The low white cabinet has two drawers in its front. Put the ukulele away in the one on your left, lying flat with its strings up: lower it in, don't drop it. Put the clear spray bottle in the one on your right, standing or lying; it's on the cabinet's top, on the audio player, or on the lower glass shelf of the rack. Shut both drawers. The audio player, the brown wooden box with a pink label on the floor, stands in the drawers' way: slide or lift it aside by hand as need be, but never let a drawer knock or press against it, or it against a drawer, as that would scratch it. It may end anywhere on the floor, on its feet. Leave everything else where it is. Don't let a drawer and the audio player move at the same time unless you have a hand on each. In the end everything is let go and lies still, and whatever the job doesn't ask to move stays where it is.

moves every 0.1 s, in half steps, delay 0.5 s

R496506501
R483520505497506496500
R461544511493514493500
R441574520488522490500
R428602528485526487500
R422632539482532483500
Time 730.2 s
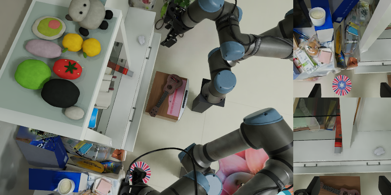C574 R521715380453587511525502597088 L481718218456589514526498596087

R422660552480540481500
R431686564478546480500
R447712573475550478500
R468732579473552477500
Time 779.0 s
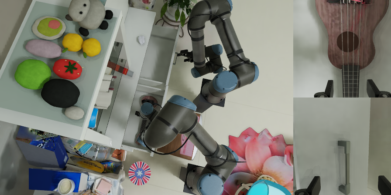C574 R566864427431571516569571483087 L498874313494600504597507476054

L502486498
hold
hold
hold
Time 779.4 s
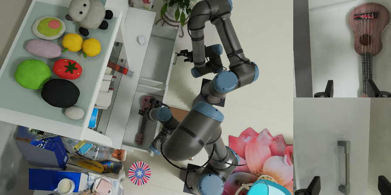C574 R566864427431571516569571483087 L498839311464591519589539478054

L528514499
L596548492496498499500
L678580474492494500500
L718590448490494502500
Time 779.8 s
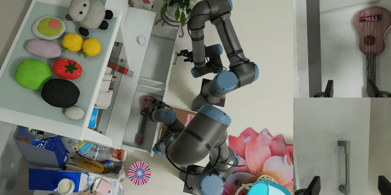C574 R566864427431571516569571483087 L498834310461589522588543479054

L700570429493494503500
L637542437497496505500
L565516465
L516504489
hold
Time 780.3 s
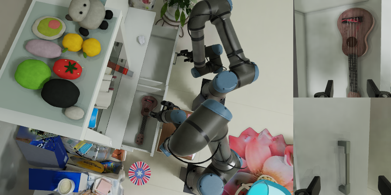C574 R566864427431571516569571483087 L518843308460590518588543480054

hold
hold
L496508503498500502500
L486526513499500515500
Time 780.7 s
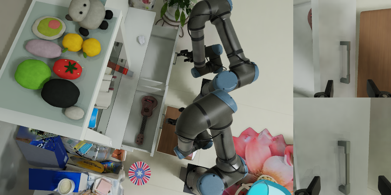C574 R566864427431571516569571483087 L540850299458589515587545481054

L476548525499500529500
L476566525502500540500
L483572518504498542500
L494566503505498536500
L500546498505498524500
L503522495502500512500
L500506500
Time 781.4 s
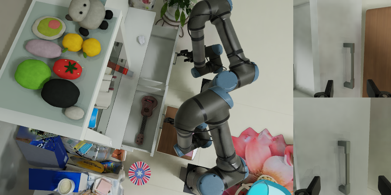C574 R566864427431571516569571483087 L538855301448584515582554481054

hold
hold
hold
hold
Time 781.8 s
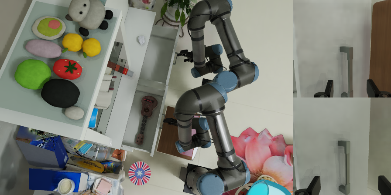C574 R566864427431571516569571483087 L536865302432571517569570483054

R494462513511498502500
R482392534529494505500
R477360539538490505500
R484406523525494503500
R495472507508498500500
hold
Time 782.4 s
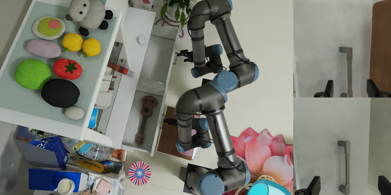C574 R566864427431571516569571484087 L536865302431571517569571483054

hold
hold
hold
R492496500502496500500
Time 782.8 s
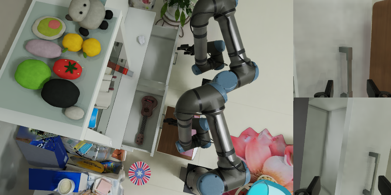C574 R563846432429565525567574499087 L536865302431571517569571483054

R467482498510486500500
R430460497524472499500
R390436491537460501500
R359416476547450501500
R335398456556442506500
R320382431563436510500
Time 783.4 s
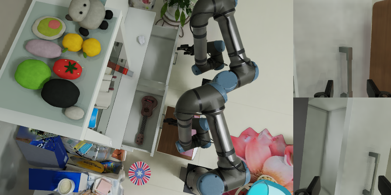C574 R562846432429565525568574500087 L536865302431571517569571483054

R312370404564432516500
R315362377565432520500
R332358355563434522500
R353360341558440528500
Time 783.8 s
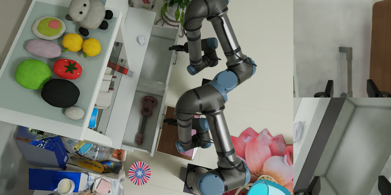C574 R542835429423560520563570534087 L536865302431571517569571483054

R379366334552446529500
R406380341544452530500
R432396360536460528500
R457420392525470522500
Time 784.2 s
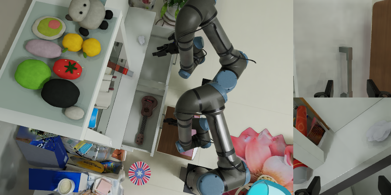C574 R509812411412546506532551580087 L536865302431571517569571483054

R477448431515484513500
R490476469507494507500
R498492492
hold
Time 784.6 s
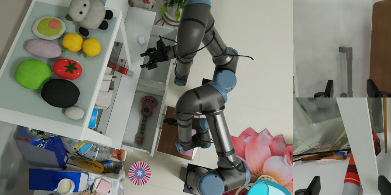C574 R488789382406531487495525597087 L536865302431571517569571483054

hold
hold
R466492490505498505500
R393474462515498513500
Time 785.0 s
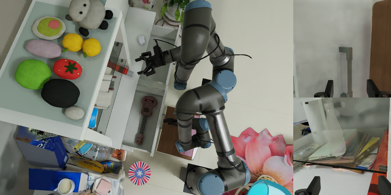C574 R484781370405525480484515598087 L536865302431571517569571483054

R329456427525498522500
R342456420522500520500
R416476453510500510500
R477494486
hold
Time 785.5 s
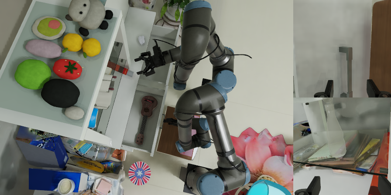C574 R480780369405524480483512598087 L536865302431571517569571483054

hold
hold
R489502498
R477504496
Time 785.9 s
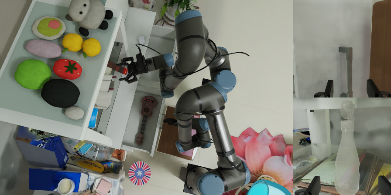C574 R458773358403516482482500598087 L536865302431571517569571483054

R468506494
R466508492
R475506495
R475506495
R475508495
R466508492
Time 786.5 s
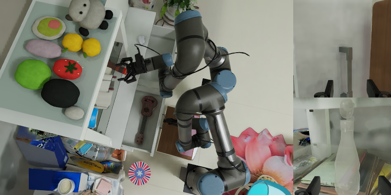C574 R455774358403516482482500598087 L536865302431571517569571483054

R466508492
R475506495
R477508494
R477508494
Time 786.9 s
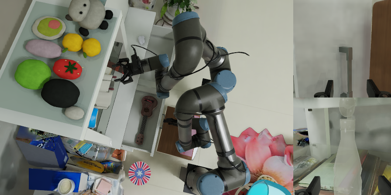C574 R450774357403516482482501598087 L536865302431571517569571483054

R481506496500500500460
R494504499502500500460
R500502500502500500460
R500502500500500500460
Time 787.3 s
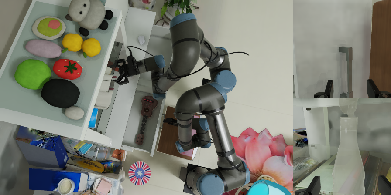C574 R445775356403516482482501598087 L536865302431571517569571483054

R500500498500500500460
R500500498500500500460
R500502498500500500460
R500500500500500500460
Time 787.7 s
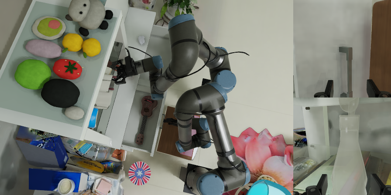C574 R443776356403516482482500598060 L536865302431571517569571483054

R500496500
R500494500
R509494502
R517494503
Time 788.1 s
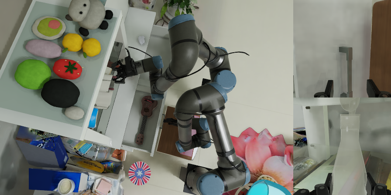C574 R443776356403516482482500598051 L536865302431571517569571483054

R525496505
R530496507
R532496508
R534496506
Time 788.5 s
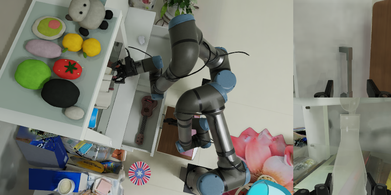C574 R443776356403516482482500598051 L536865302431571517569571483054

R532494506
R534496506
R532496508
R534496508
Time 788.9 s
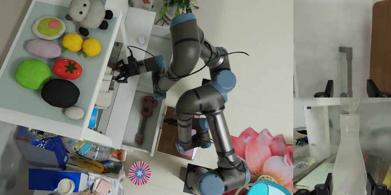C574 R447776356403516482482500598051 L536865302431571517569571483054

R532496508
R534496506
R532496506
R534496506
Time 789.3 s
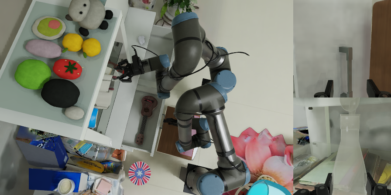C574 R453776357403516482482500598051 L536865302431571517569571483054

R532496508
R530496507
R521496504
R519496502
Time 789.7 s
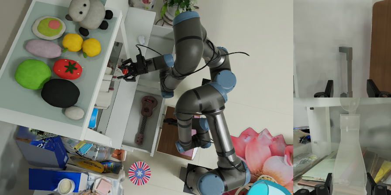C574 R459776358403516482482500598050 L536865302431571517569571483054

R519498504
R522498506
R519496504
R517496503
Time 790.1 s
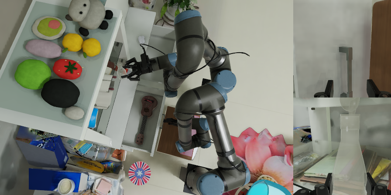C574 R464775360403516482482500598050 L536865302431571517569571483054

R515496503
R513498504
R513496504
R511496502
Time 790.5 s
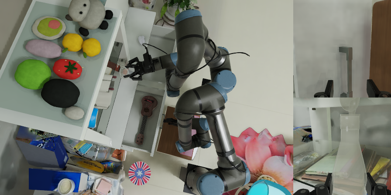C574 R467776360403516482482500598050 L536865302431571517569571483054

R511498502
R509498502
R509498502
R509498502
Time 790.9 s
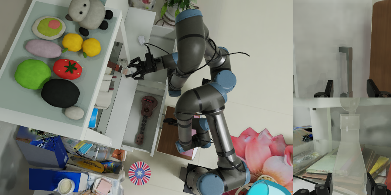C574 R470775361403516482482500598050 L536865302431571517569571483054

R509498502
R507498503
R506498501
R506498501
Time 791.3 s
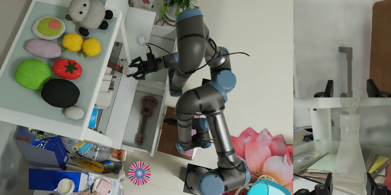C574 R472775361403516482482500598050 L536865302431571517569571483054

R506498501
R504498501
R506498501
R507498503
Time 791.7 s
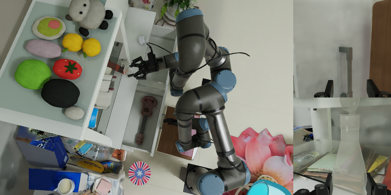C574 R473775361403516482482500598050 L536865302431571517569571483054

R507498503
R507498503
R504498501
hold
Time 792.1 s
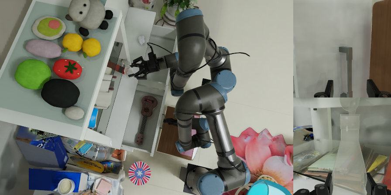C574 R474775361403516482482500598050 L536865302431571517569571483054

hold
hold
hold
hold
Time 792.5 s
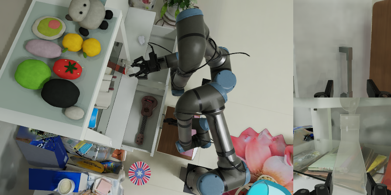C574 R475775362403516482482500598050 L536865302431571517569571483054

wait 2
R514518508492502491490
R544560526478510472490
R575596541464520452490
R574588537467520455490
R543546520481512475490
R513514506495504495490
hold
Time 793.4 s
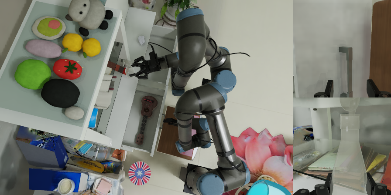C574 R476777363403519482483503598050 L536865302431571517569571483054

hold
hold
hold
R510536522491508487490
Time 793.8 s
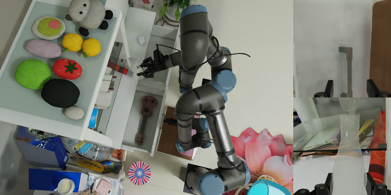C574 R487789368408537487495522597050 L536865302431571517569571483054

R541616574476528462490
R595710633454556431490
R581666603465544448490
R615676600461554444490
R636668584461556444490
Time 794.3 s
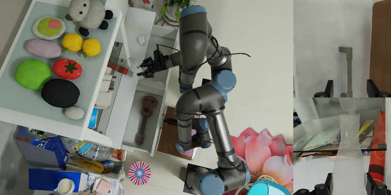C574 R487790368408537487496522597050 L536865302431571517569571483054

R622648574464552452490
R578580536481530473490
R527528511494510491490
R522520508495508493490
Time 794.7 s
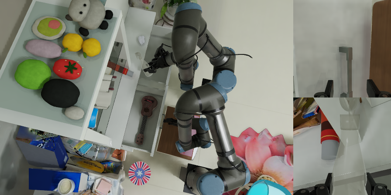C574 R500818386422563499530538587050 L536865302431571517569571483054

hold
hold
hold
hold
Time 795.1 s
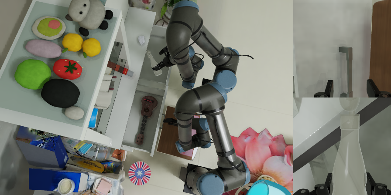C574 R518840396441581504561541568050 L536865302431571517569571483054

R499506504498504498490
R498526509493512493490
R493554518483524485490
R490580524475536478490
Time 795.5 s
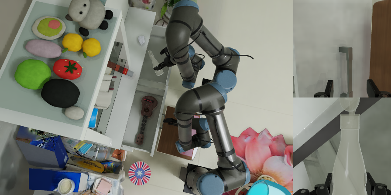C574 R519841397442582504562541566050 L536865302431571517569571483054

R490596531470548473490
R492606532468556470490
R496608533467560466490
R498604533469562465490
R502596530473560466490
